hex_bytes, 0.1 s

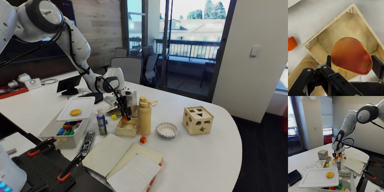R -124 545 789, 15 98 -9, -62 16 77, 70. Camera 643, 0 44 90, 100 1 0

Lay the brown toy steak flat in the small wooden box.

800800800800800800787
